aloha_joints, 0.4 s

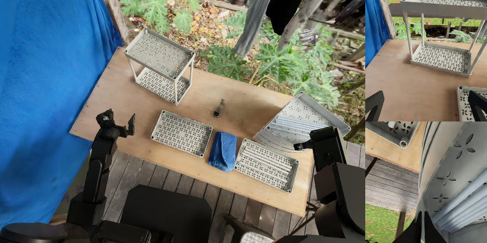R joints -70 52 90 -49 51 58 -28, 495 -594 189, 14 -32 -94, 93 36 2, 3. L joints -2 -6 1 113 5 1 -42, 445 227 239, 94 0 -35, -1 -100 -2, 99. Camera 191 -90 1026, 33 8 -94, 21 -98 -1
[-0.031, -0.103, 0.011, 1.967, 0.089, 0.016, -0.727, 0.99, -1.230, 0.909, 1.566, -0.858, 0.890, 1.020, -0.482, 0.03]

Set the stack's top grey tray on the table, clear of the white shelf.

[-0.031, -0.103, 0.011, 1.967, 0.089, 0.016, -0.727, 0.99, -1.254, 0.941, 1.562, -0.925, 0.893, 1.066, -0.482, 0.00]
